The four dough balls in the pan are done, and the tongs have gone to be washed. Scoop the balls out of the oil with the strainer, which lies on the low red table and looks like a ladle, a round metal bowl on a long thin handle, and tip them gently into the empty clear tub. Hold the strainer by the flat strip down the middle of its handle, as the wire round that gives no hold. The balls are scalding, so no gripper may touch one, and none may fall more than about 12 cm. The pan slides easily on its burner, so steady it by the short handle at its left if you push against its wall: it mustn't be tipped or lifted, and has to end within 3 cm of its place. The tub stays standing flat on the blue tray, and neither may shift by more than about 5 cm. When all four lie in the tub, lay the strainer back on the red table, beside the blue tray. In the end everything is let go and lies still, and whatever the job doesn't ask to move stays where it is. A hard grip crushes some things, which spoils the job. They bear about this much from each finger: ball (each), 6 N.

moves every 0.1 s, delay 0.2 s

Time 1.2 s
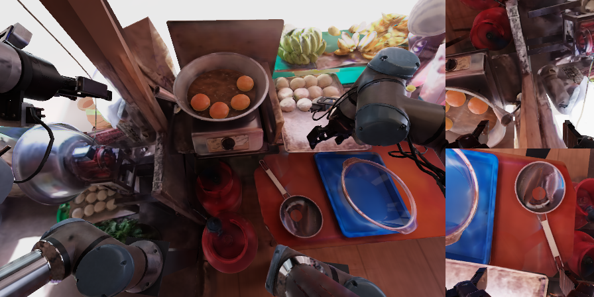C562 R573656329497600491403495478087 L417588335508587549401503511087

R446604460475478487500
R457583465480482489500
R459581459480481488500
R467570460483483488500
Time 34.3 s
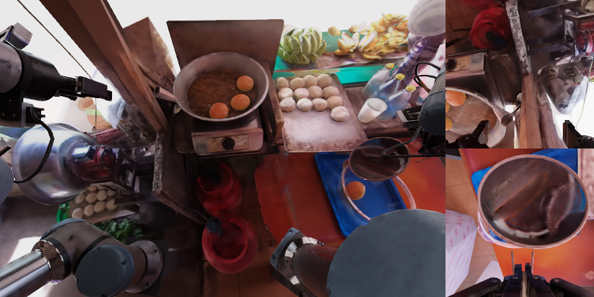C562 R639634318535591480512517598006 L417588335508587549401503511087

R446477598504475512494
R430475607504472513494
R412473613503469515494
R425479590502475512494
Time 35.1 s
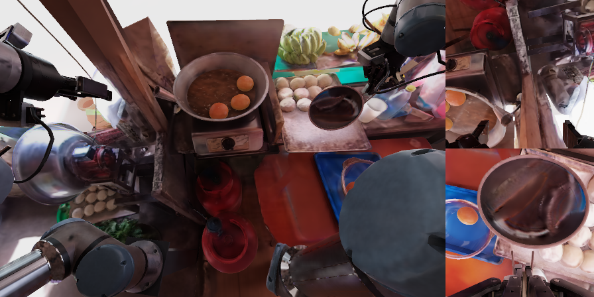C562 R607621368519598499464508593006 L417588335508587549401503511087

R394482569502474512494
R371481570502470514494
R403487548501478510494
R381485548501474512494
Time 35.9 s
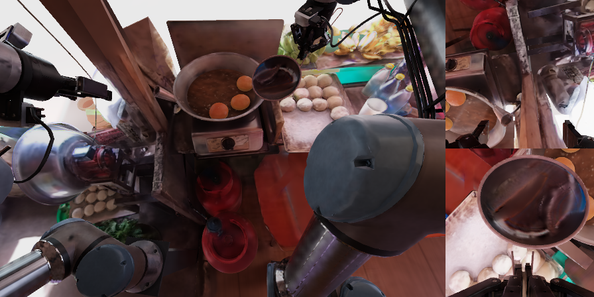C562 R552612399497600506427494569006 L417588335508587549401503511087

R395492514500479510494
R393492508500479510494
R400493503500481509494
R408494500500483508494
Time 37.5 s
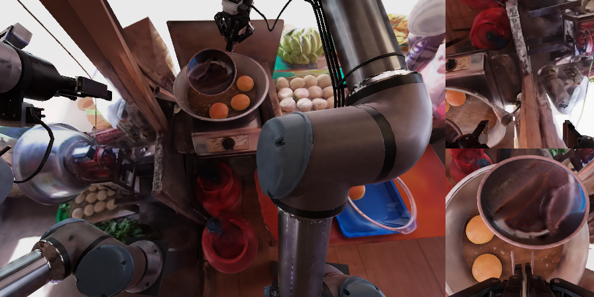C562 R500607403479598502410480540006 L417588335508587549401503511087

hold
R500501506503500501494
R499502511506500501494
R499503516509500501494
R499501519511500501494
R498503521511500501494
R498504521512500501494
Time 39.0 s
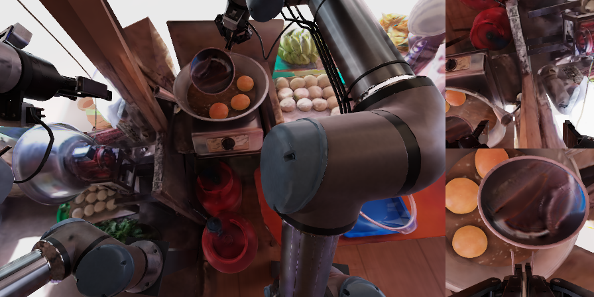C562 R499613415477594525411469534006 L417588335508587549401503511087

R499518505512500501494
R499518503512500501494
R500519501511500501494
R500519500510500501494
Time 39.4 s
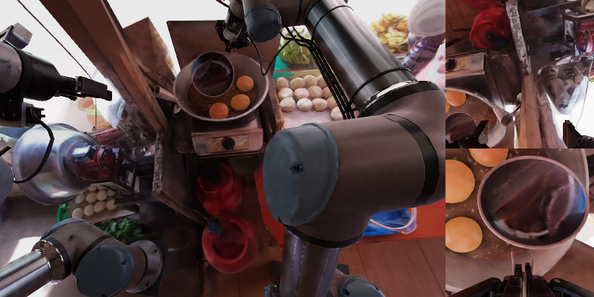C562 R499618418476591534411465530006 L417588335508587549401503511087

R500519498508500501494
R500519496506500500494
R500518494504500500494
R500517491
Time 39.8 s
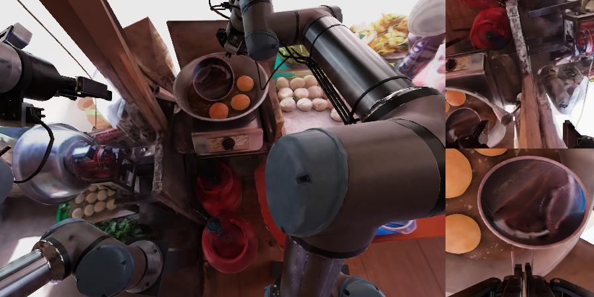C562 R499624418475587542412462527006 L417588335508587549401503511087

R500515488
R500512486
R501508482
R501504479
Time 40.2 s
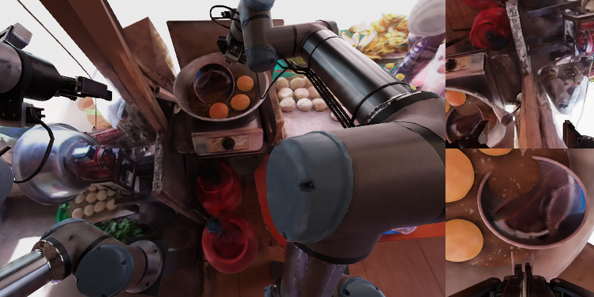C562 R499628416475586544412461526006 L417588335508587549401503511087

R501501477
R501500479
R501499478
R501498478
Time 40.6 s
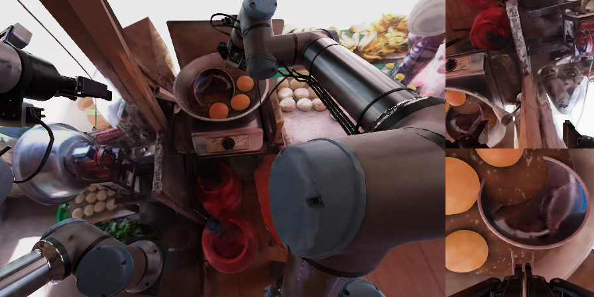C562 R500630411475586544411461526006 L417588335508587549401503511087

R501498477
R501498479
R501499480
R501500481499500500494
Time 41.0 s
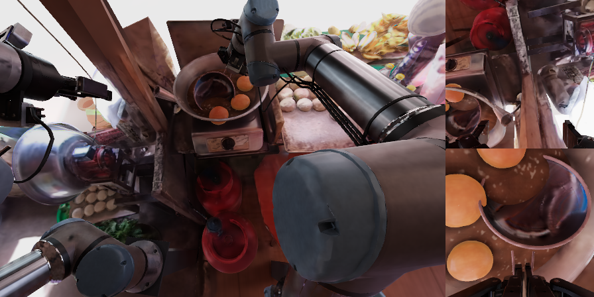C562 R500630406475586544411461526006 L417588335508587549401503511087

R501501483497500500494
R501502485495500500494
R501504488492500500494
R500506491490500500494
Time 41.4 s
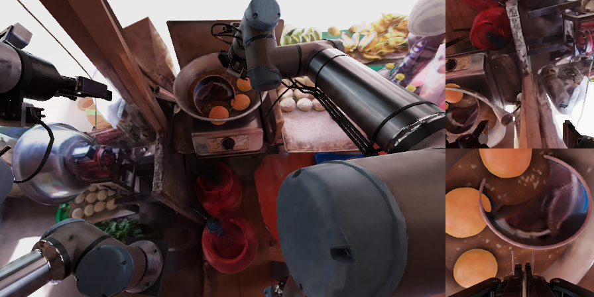C562 R500631402475587543411462526006 L417588335508587549401503511087

R500509496486500499494
R500513501482500499494
R500516505480500499494
R500516507479500499494
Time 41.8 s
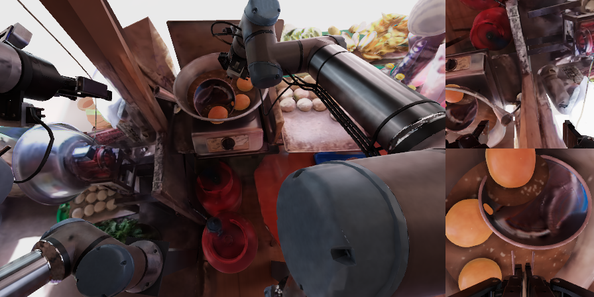C562 R500633399476590536411464529006 L417588335508587549401503511087

R499516509479500499494
R499516511480500499494
R499516512480500499494
R499517512481500499494
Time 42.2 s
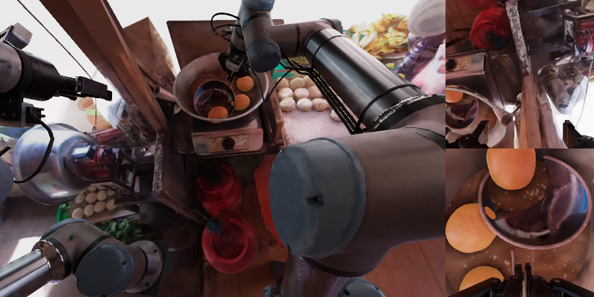C562 R500637401477595520411471535006 L417588335508587549401503511087

R499517512481500498494
R499518511481500498494
R500510508489500499494
R500501505498500500494
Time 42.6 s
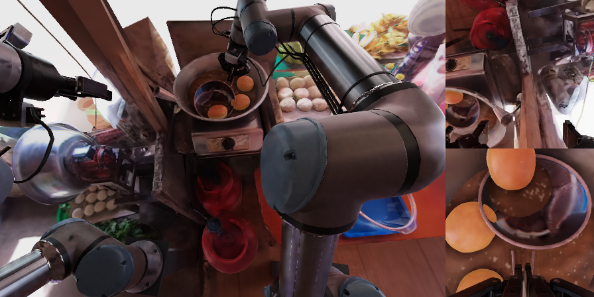C562 R500641404478597504411478539006 L417588335508587549401503511087

R501493500507500500494
R501486497514500501494
R501481493518500501494
R501479491520500501494
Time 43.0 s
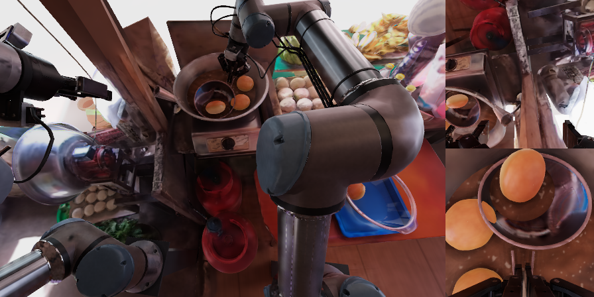C562 R500643405478598499410481540006 L417588335508587549401503511087

R500479489520500501494
R500479487519500501494
R500478488517500501494
R500477489514500501494
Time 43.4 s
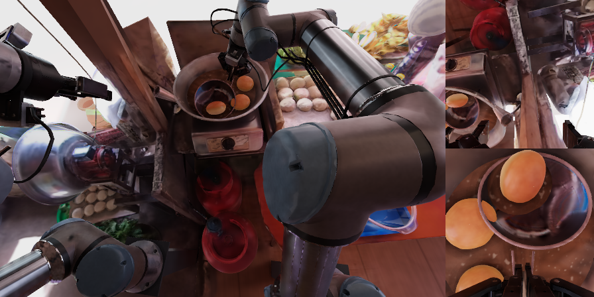C562 R500639403478596514411474536006 L417588335508587549401503511087

R500476491512500501494
R500476493510501501494
R500475494508501501494
R500474495506501501494
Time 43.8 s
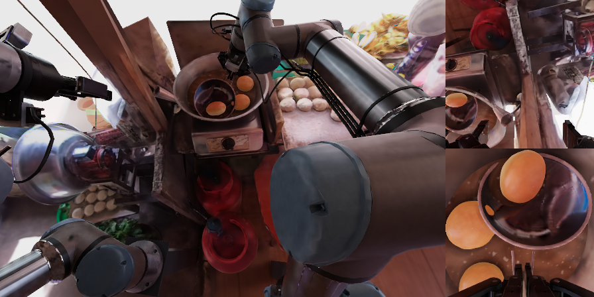C562 R500634401477594526411469533006 L417588335508587549401503511087

R500473495505500501494
R500475496504500501494
R500475496504500501494
R500475496504500501494
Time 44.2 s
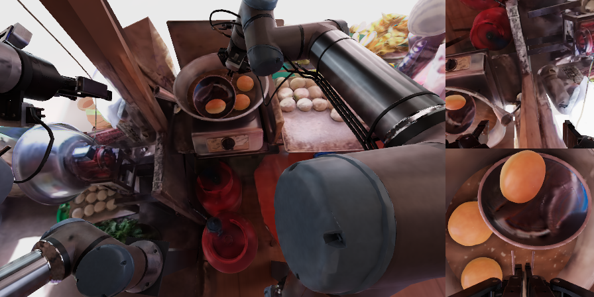C562 R500628399477592532411467531006 L417588335508587549401503511087

R500474497
R500473497
R500473498
R500473499
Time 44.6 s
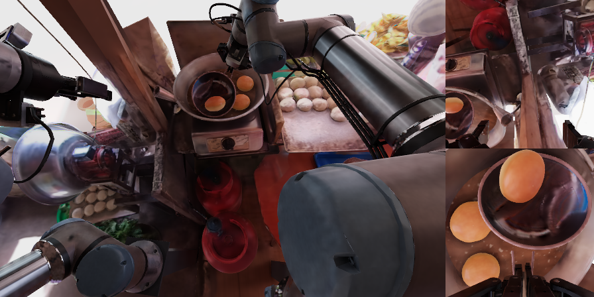C562 R500624398476591534411465530006 L417588335508587549401503511087

R500473499
R500473500
R500472500
R500474500
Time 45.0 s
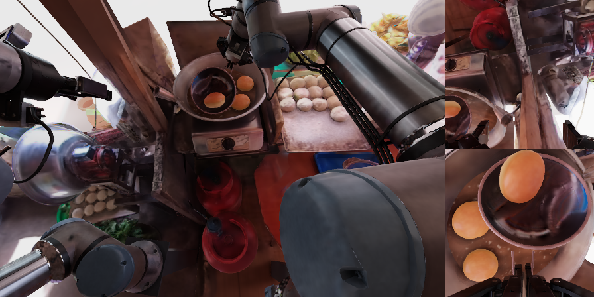C562 R500618398476591534411465530006 L417588335508587549401503511087

R500473500
R500473500
R500472500
R500473500
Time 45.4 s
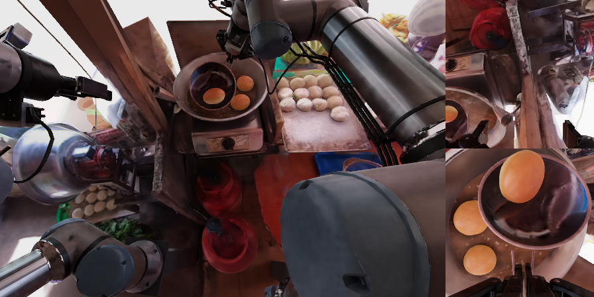C562 R500613398476591534411465530006 L417588335508587549401503511087

R500473500
R500473500
R500472500
R500474500
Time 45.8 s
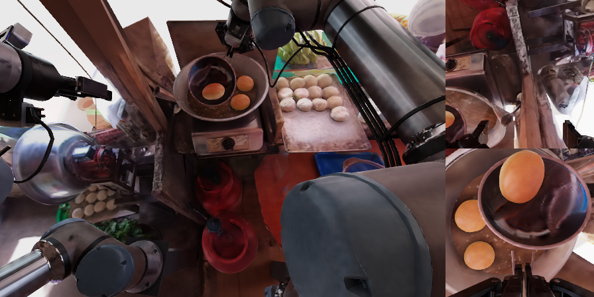C562 R500607398476591534411465530006 L417588335508587549401503511087

R500474500
R500474500
R500473500
R500473500
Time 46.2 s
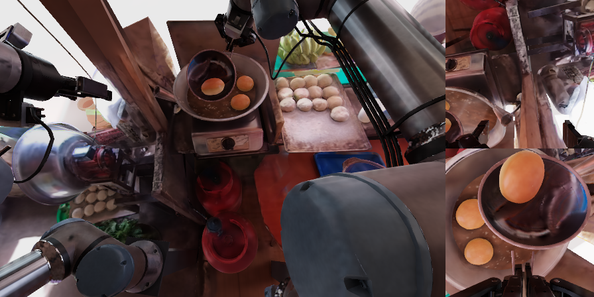C562 R500602398476591534411465530006 L417588335508587549401503511087

R500472500
R500475500
R500481500
R500488500
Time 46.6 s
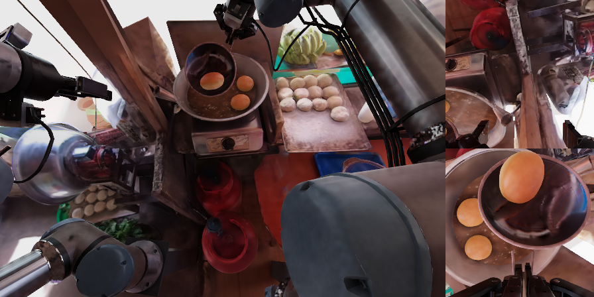C562 R500595398476591535411465530006 L417588335508587549401503511087

R500492500
R500496500
R500497500
R500498500
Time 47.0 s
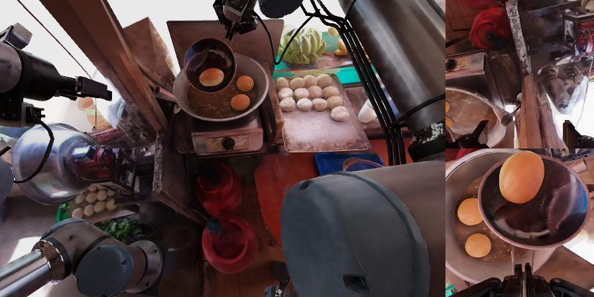C562 R500592398476591535411465530006 L417588335508587549401503511087

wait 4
R509502502500501499494
R534509505499506498494
R572518508498512496494
R619531508497520493494
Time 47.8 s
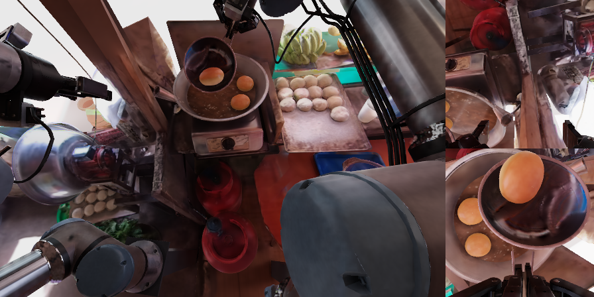C562 R501592398476591535411465530006 L417588335508587549401503511087

R606526505498518494494
R642536498496525492494
R609527495497519494494
R647538483495526492494
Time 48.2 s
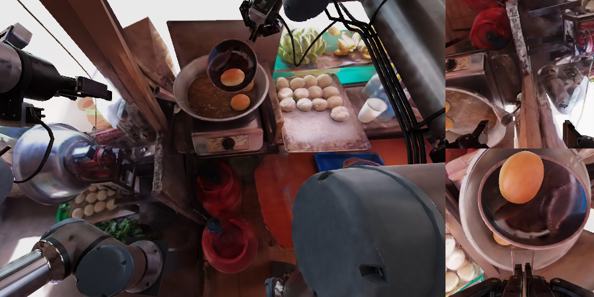C562 R526598400486592536415470544006 L417588335508587549401503511087

R614529483496520494494
R654541464494528492494
R620532468495522494494
R657544443493530492494
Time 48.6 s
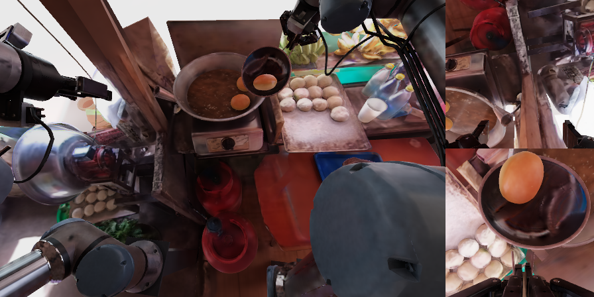C562 R554605398496594534423476559006 L417588335508587549401503511087

R621535452495524494494
R652546422492531492494
R615536436494524494494
R584527449495518495494
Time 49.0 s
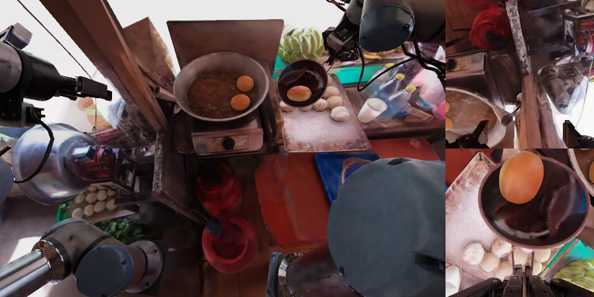C562 R587615388509595529436483575006 L417588335508587549401503511087

R604536422493524494494
R580528437495519496494
R609542398492529494494
R584533417493523495494
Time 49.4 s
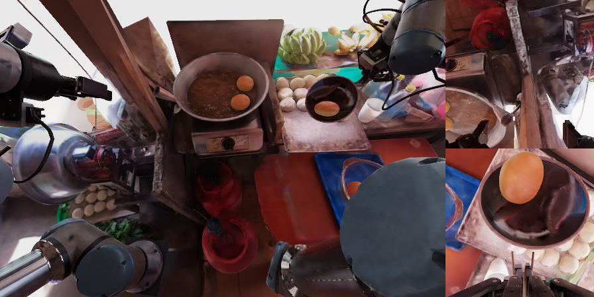C562 R613623373518596521451490587006 L417588335508587549401503511087

R598543383490530494494
R572533408492523496494
R577541380490528495494
R555531407493521497494
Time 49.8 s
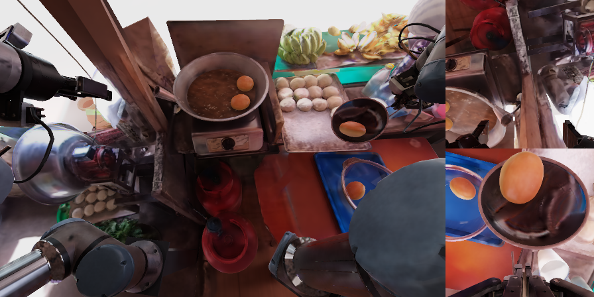C562 R637632351526596510471498596006 L417588335508587549401503511087

R556537385491525496494
R550539374490527497494
R537532397492522497494
R530531396492522498494
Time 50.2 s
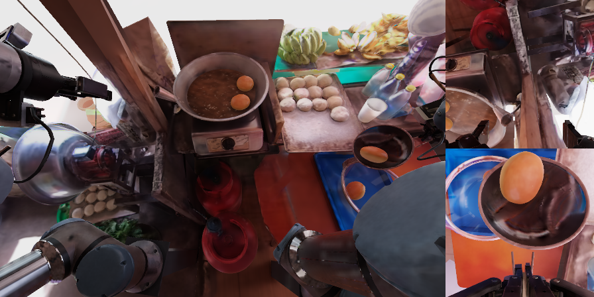C562 R655641322530595496494506600006 L417588335508587549401503511087

R520527409493520498494
R514522425494516498494
R508516448496511499494
R504510468497507499494
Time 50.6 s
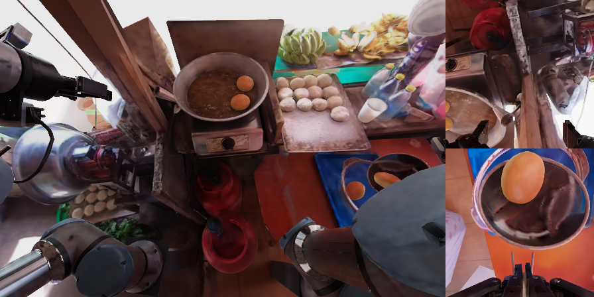C562 R661648301530594485510512599006 L417588335508587549401503511087

R501505483498504500494
R500502491
R500501496
R499501497
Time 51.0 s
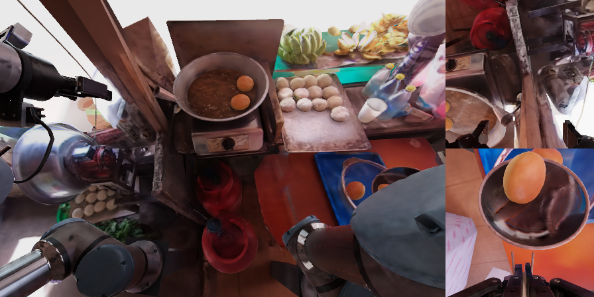C562 R663651291529594480518515597006 L417588335508587549401503511087

hold
hold
hold
hold
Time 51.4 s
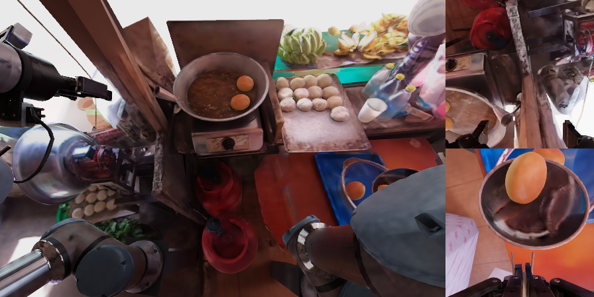C562 R663651290529594480518515597006 L417588335508587549401503511087

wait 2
R501505501
R501511501
R502516500500500499494
R503520500499500499494
R504522499498500498494
R505523499498500497494
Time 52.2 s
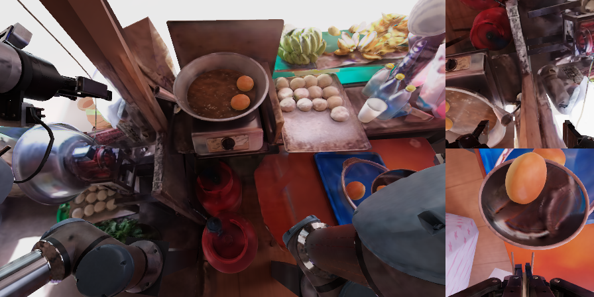C562 R663653290529593480518515597006 L417588335508587549401503511087

R506523498497500496494
R506523498497500495494
R506523498497500494494
R506523498497500493494
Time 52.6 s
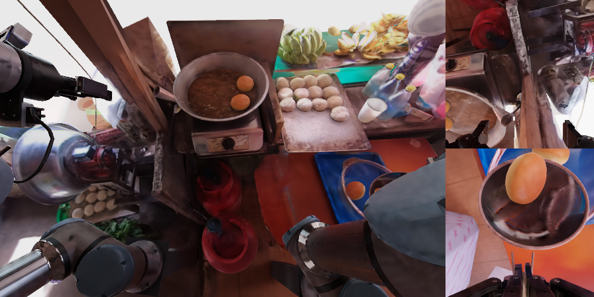C562 R664658289531592478519517597006 L417588335508587549401503511087

R503521499495501489494
R501520500493501484494
R496513502491500480494
R492506504490500476494
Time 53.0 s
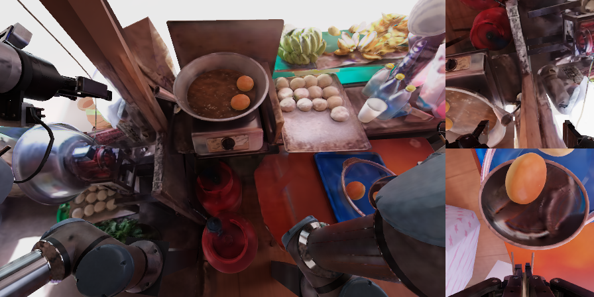C562 R665664289537590475520518596006 L417588335508587549401503511087

R488498505490500476494
R486492506491500476494
R485488506491500478494
R484486507492500479494
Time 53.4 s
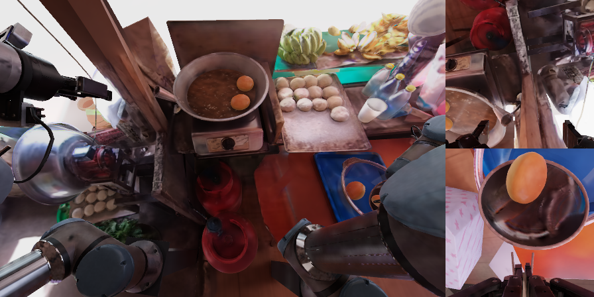C562 R664666290552579468524522595006 L417588335508587549401503511087

R483486507492500479494
R483486507492500480494
R482488508492500480494
R482488508492500480494
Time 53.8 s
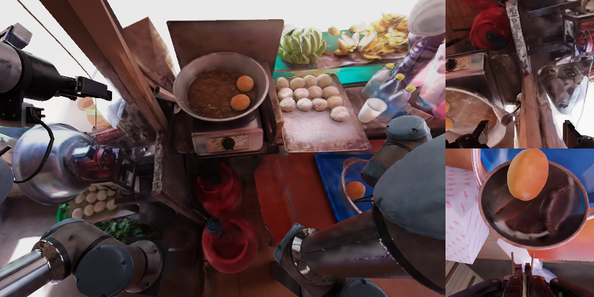C562 R660662291566566463528524593006 L417588335508587549401503511087

R481489508492500480494
R481490508492500480494
R485487506494500486494
R490484505497500492494
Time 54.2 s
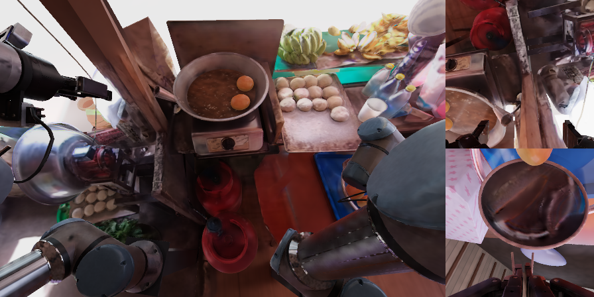C562 R655659293576549459533525591006 L417588335508587549401503511087

R494481503
R497479502500500501494
R499477502502500503494
R499477501502500504494
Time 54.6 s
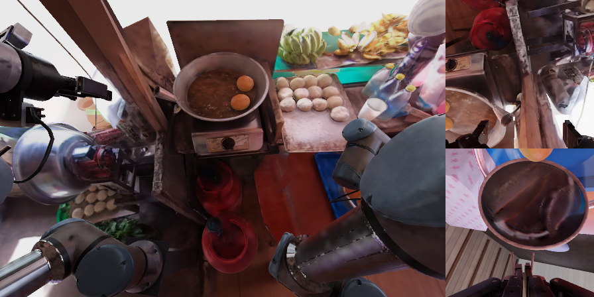C562 R653656294579543457535526590006 L417588335508587549401503511087

R500477501502500505494
R500477501502500505494
R500476501503500506494
R500476501503500507494
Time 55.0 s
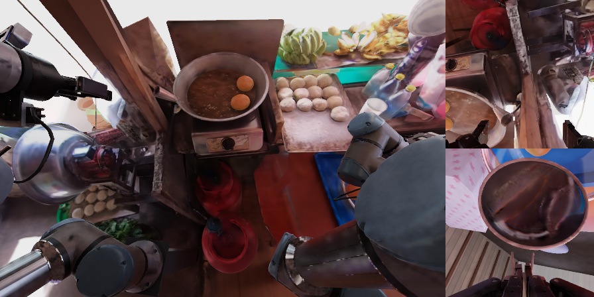C562 R653651294578546458534526591006 L417588335508587549401503511087

R500477501504500509494
R501477501505500511494
R501477500506500515494
R501477500508500518494
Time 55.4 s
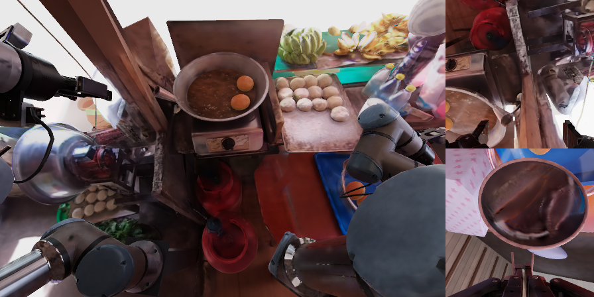C562 R652645294575551459532525591006 L417588335508587549401503511087

R500479500509500523494
R500480501511500526494
R498484501512500528494
R497486502513500529494
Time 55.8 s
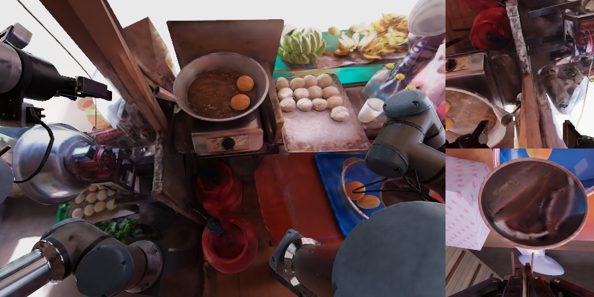C562 R653640294567564462529524593006 L417588335508587549401503511087

R496490502511500526494
R496493502510500523494
R495495503509500520494
R496497503508500517494
